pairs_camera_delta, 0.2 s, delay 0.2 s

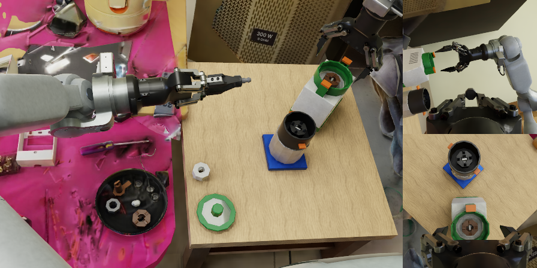R 288 -141 951, -21 51 83, -77 -62 18, 96. L 58 -92 795, 98 -13 13, 8 -33 -94, 19. Camera 869, 14 -51 -85

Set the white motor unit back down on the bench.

R: position x=+9 y=+0 z=+8 rotation rx=+0.7 ry=+2.5 rz=-3.3 grip=+1 | L: position x=+0 y=+0 z=+0 grip=-19
